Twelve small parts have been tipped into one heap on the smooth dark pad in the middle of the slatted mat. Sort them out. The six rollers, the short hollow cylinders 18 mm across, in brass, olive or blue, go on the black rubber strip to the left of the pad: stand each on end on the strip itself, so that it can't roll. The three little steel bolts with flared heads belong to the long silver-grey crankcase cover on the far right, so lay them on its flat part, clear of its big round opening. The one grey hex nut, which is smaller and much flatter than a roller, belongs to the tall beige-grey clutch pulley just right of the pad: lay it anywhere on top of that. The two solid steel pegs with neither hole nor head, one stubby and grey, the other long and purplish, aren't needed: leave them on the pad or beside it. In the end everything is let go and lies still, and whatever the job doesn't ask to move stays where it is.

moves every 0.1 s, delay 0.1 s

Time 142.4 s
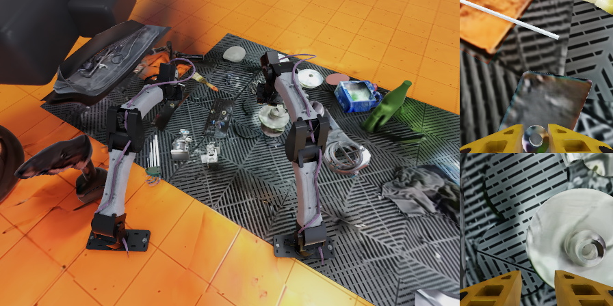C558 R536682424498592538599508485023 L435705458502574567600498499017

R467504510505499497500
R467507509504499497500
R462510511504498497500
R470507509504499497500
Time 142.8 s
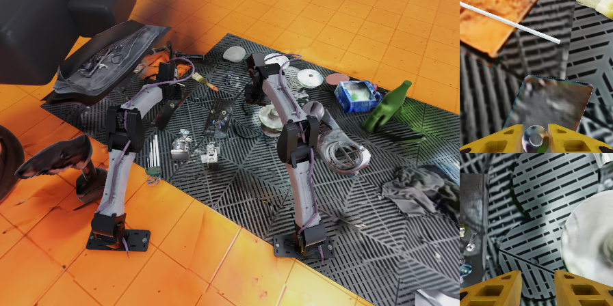C558 R525684425497591541599507490023 L435705458502573568600498499017

R469509505503498497500
R469510503504498497500
R465513504505498497500
R472510504504499497500
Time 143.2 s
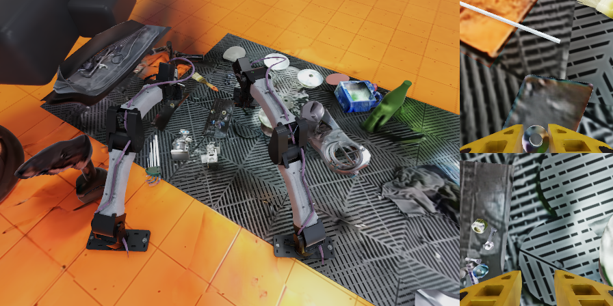C558 R515688425497591542600505495023 L435705458502573568600498499017

R471518505504498497500
R473523507503499497500
R474522509504499497500
R476520509505499498500
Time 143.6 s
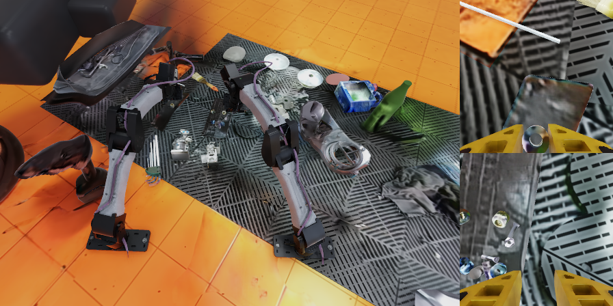C558 R506695425497591542600503500023 L435705458502573568600498499017

R480516509505499498500
R485510510506499499500
R490510511505500499500
R492511510504500498500
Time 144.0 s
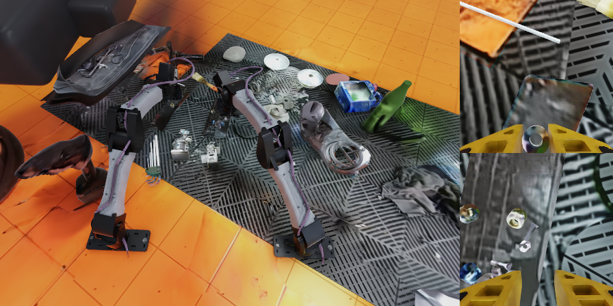C558 R500700426497590543600502503023 L435705458502573568600498499017

R493512508503500498500
R492510507504500498500
R491505507504499499500
R491504507505499499500
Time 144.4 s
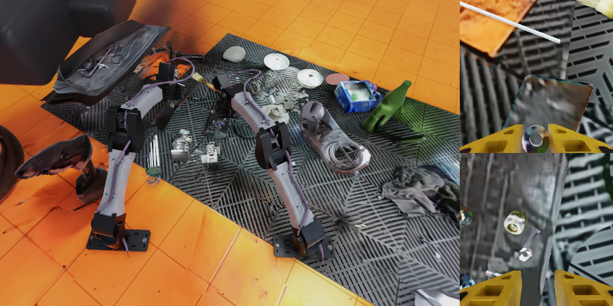C558 R500705427497590543600502503023 L435705458502573568600498499017

R492505506504499498500
R493505505503499498500
R494503504503500498500
R494501504503500498500
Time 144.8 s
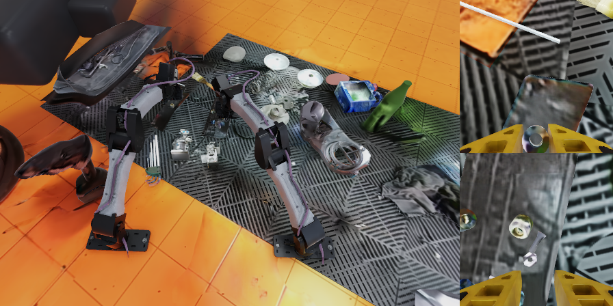C558 R499706427497590544600502504023 L435705458502573568600498499017

R495499504503500499500
R495498504503500499500
R495498504503500499500
R495498504503500499500
R496498503
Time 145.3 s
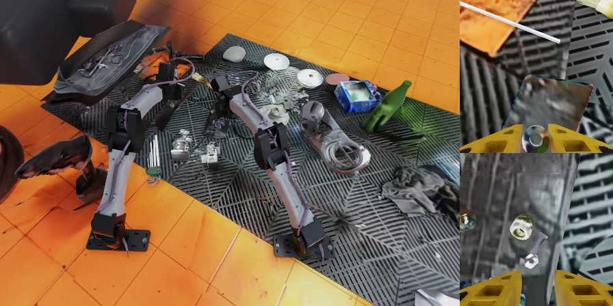C558 R498707428497589545600501504023 L435705458502573568600498499017

R498498502
R501498502
R502499501
hold
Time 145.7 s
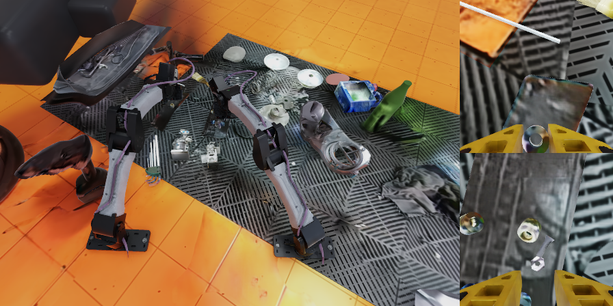C558 R497706428498588547600500505023 L435705458502573568600498499017

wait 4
R502507502 L502505500
R502513503 L504510500
R501513503 L504511501
R501517502 L503514500
R502519502 L502516500
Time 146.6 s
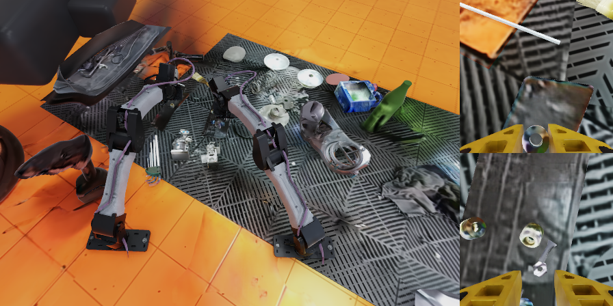C558 R496707429497588548600501505023 L435705459502573568600498499017

R502517501 L502513500
R502516501 L502514499
R503514501 L501515498
R503512501 L501514497
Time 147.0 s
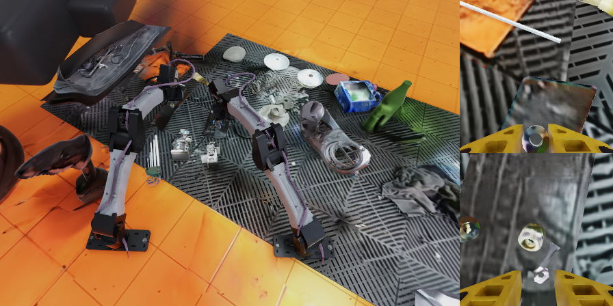C558 R496710430497588548600501505023 L435707460502573569600498499017

R503511500 L501514497
R503513500 L501514496
R503515500 L501513496
R504514499 L501513496
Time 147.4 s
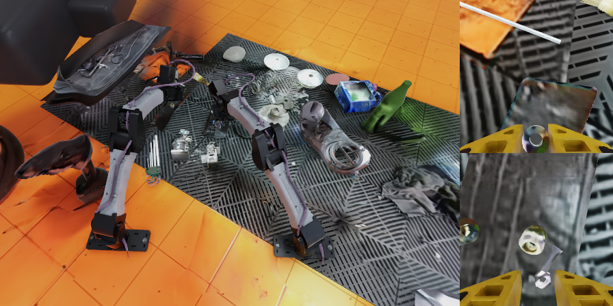C558 R496711430497588548600501505023 L435707460503572569600498499017

R504511499 L501513496
R504508499 L501511496
R503505500 L501507497
R503505500 L501503498
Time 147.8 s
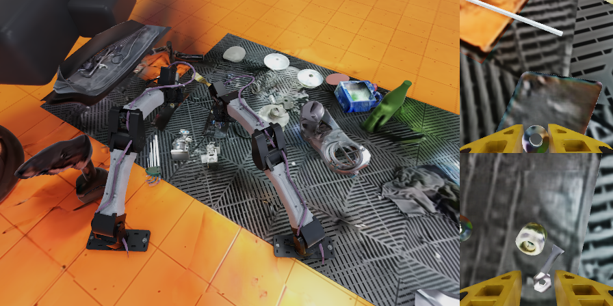C558 R496713430497588547600500505023 L435710459502573568600498499017

R503505500
R503505500 L501497500
R502505499 L500498500
R501504499 L499498500
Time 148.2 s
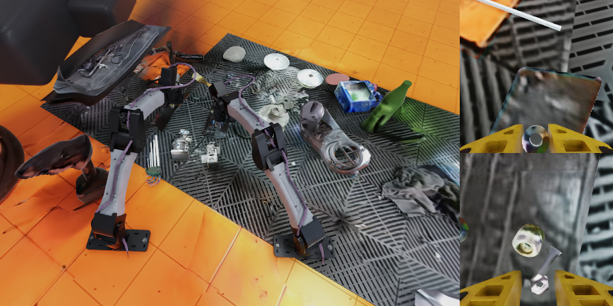C558 R497713430498588547600500505023 L436711459502574568600498499017

R501504499 L499498500
R501504499 L499498501
R501503499 L499498501
R501503499 L499498501
R501503499 L499498500
R501503499 L500498500
R501503499 L500498500
R501503499 L500498500
R501503499 L500498500
R501503499 L500498500
R501503499 L500498500
R501503499
R501503499
R501503499
R501503499
R501503499
R501503499
R501503499
R501503499499501500485 L500498500500501500514
R501503499499501500485 L500499500500501500509
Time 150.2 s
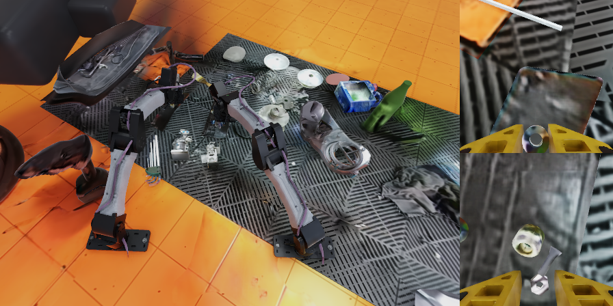C558 R496713430497588547600501505019 L436711459502573568600498499019

R502503499499501499493 L500498500
R501503498 L500498500
R501488495 L500494498
R501473492 L500491497
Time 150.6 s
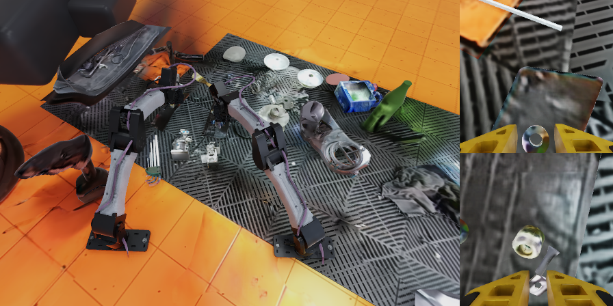C558 R496713430497588547600501505012 L436711459502573568600498499026

R502463489499500499504 L500488495
R502450487 L500483493
R502439487 L500477492
R506427489505501502500 L500470492
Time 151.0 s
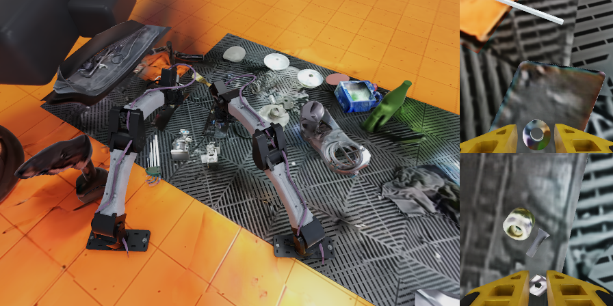C558 R498712427500591542600498505012 L435711457502574567600498499026

R503428493507501503500 L501473494
R506420496509501504500 L501475493
R505431498509501504500 L501482493
R512431497508501503500 L506484489500501500510
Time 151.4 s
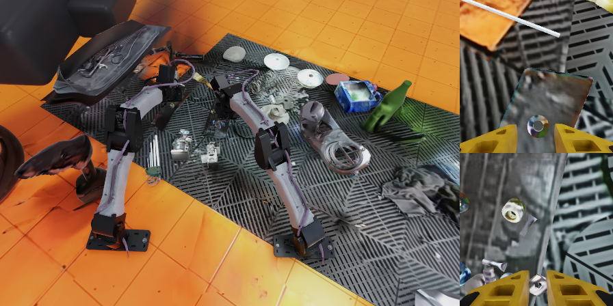C558 R501704424501591541600497505012 L435705456502573568600498499026

R517427496508501503500 L511482486500502499510
R522422495508501503500 L515478485501503499505
R515428496509500503500 L512477490502502499500
R515431498510499504500 L521479488502503497500
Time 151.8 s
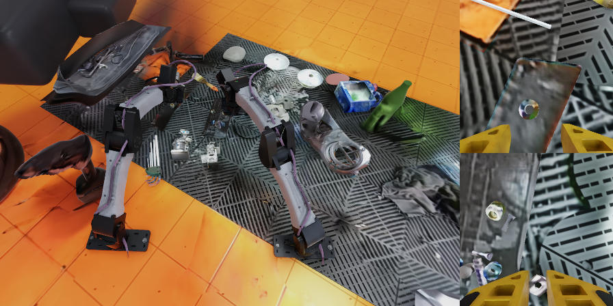C558 R507695423502591541600497502012 L438703453503574567600498497035

R515435497509498504500 L529483484502504496500
R516440497508498503500 L534487481502504496500
R523444495508499503500 L541487482503505495500
R528446494508499503500 L543484485505505494500
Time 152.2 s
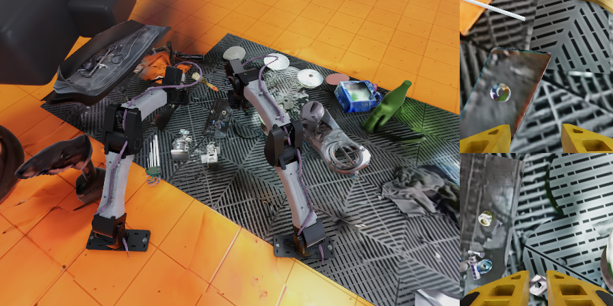C558 R513687424502590543600497501012 L446702448507575566600497493035

R526445493508498503500 L538484488505504494500
R528444494511498504500 L538485488506504494493
R530450492512498504500 L539486488506504494493
R530456489511498503500 L537486489505504494500
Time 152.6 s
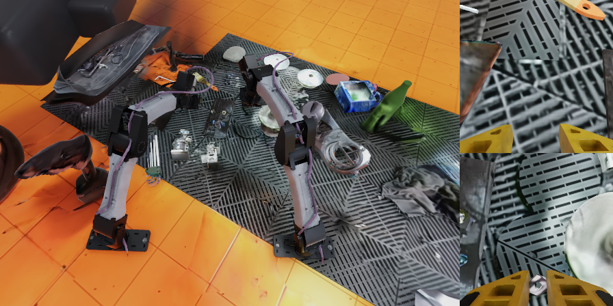C558 R525683421503591541600497499012 L459703443513574566599494487031

R530459493513497503500 L539487489505504494500
R530463496514497503500 L540488489505504494500
R529468495513497503500 L538491489505503494500
R525475498513497503500 L538494489504503494500
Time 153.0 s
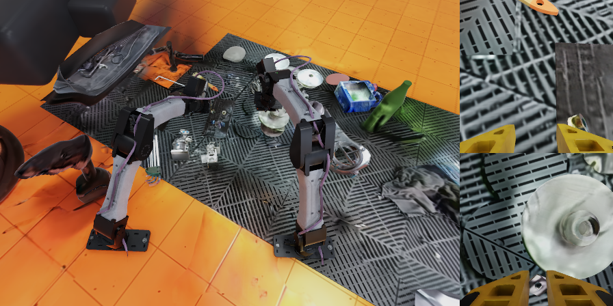C558 R538683416504592540600497498012 L472703439520572567598491481029

R519480501514497503500 L535496491504503495500
R513483502514497503500 L530499493504502496500
R508480505514496503500 L524502496503501496500
R502475509514497503500 L519506499502501497500
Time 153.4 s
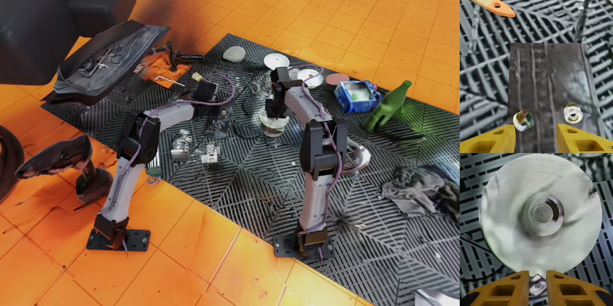C558 R548689413503592540600498497012 L483701435526569568596488476029

R499472511514497502500 L515510501
R496471510514497502500 L513513502501500498500
R495471508513497502500 L512514503
R496470507512498502500 L513512503
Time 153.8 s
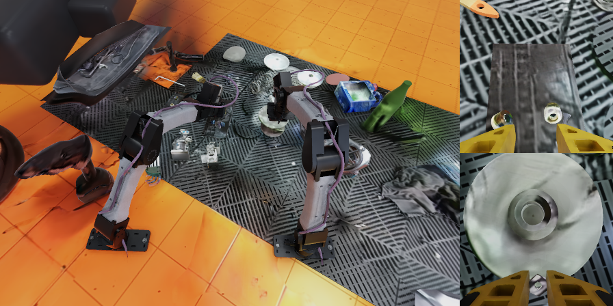C558 R550693413502591542600499498012 L488702434528568568596486474029

R496469508512498502500 L512510503502501499500
R497469508512499502500 L512508504
R497470507512498501500 L512508504
R496468507511498501500 L509508504
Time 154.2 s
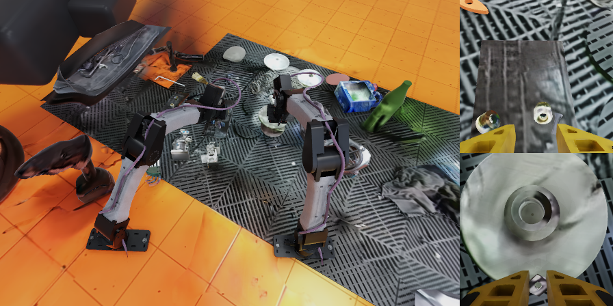C558 R550695413502591542600499498012 L490704433529567568595485473029

R496465507511498501500 L507508504
R496463508511499502500 L504507504
R496463508511499502500 L503506505
R496463507511499502500 L503506505
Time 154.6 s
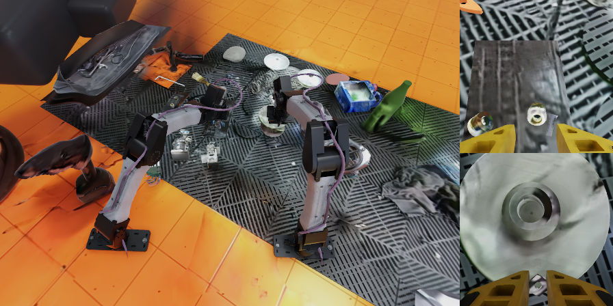C558 R550696413502590543600499499012 L492704433530567568595485473029

R496463507511499501500 L503506505
R496466507510499501500 L502506503
R496476505507499501500 L502504502
R497489503503499501500
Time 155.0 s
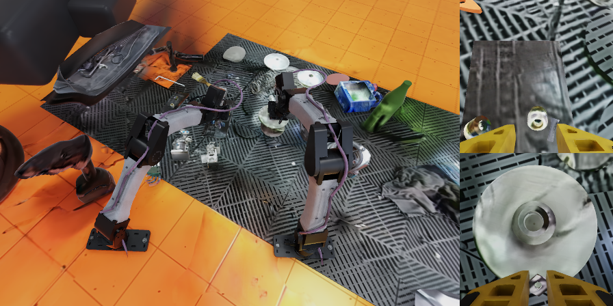C558 R550689414500587550600500499012 L492706434529567568595486473029

R497498502 L502499500
R498501501
hold
hold
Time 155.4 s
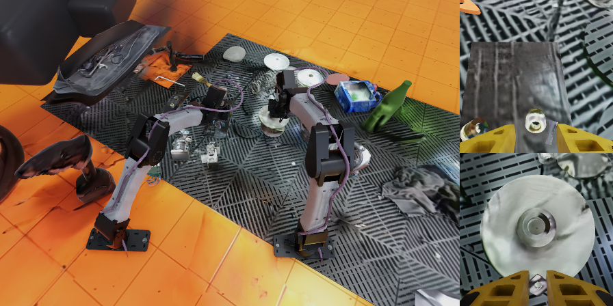C558 R549687414500586551600501499012 L493706435529566569595486473029

hold
hold
hold
R500503499
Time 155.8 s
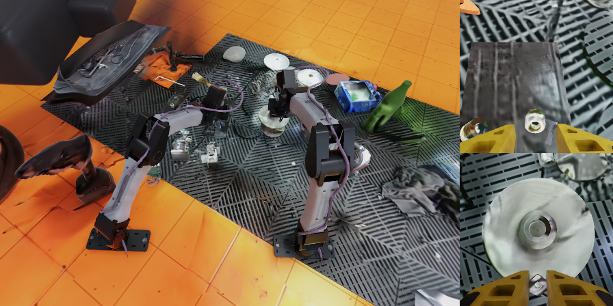C558 R549686415499586552600501499012 L493706435530566569595485473029

R500503499
R500504499
R499513500 L499506503
R497522500 L499512506
R498523500 L499512507
R498528500 L500514508
R498527500 L501510508
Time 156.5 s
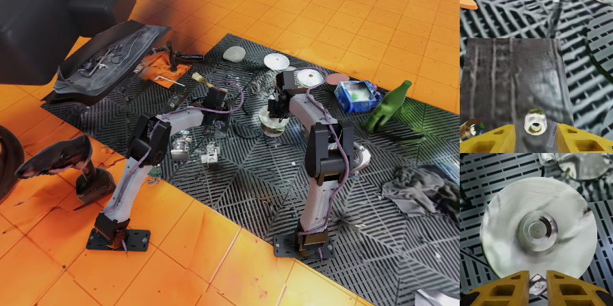C558 R549688415499586552600501499012 L493709435529567568595486473029

R498525501 L502506508501501498500
R498523500 L502503508
R498520500 L502503507
R498520499 L502503506
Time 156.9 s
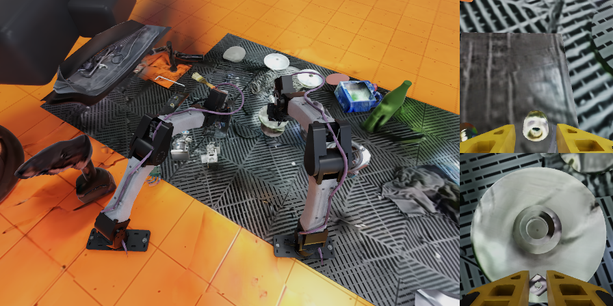C558 R549693415499586551600501499012 L493711436529567569595486473029

R498517499 L501503505
R498518499 L501502505
R498518499 L501501505
R498518498 L501501505
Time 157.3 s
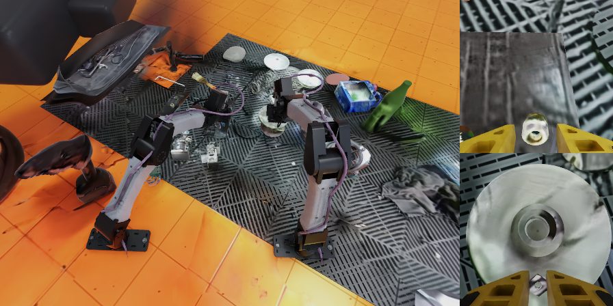C558 R549695416499586552600501499012 L494712436529566569595486473029

R498517497 L501501505
R498514497 L500501504
R498512497 L499501503
R498512497 L498501502
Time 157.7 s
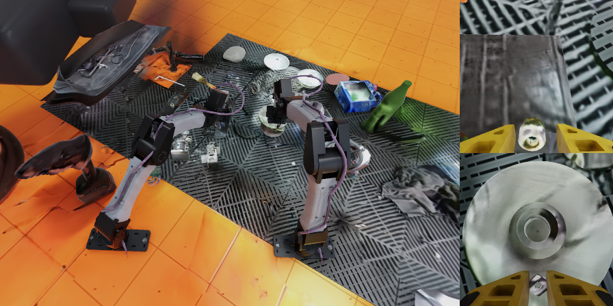C558 R549696416499585552600501499012 L494712437530566569595485473029

R498512497 L498500502
R498511497 L499501502
R499507499
R500502500
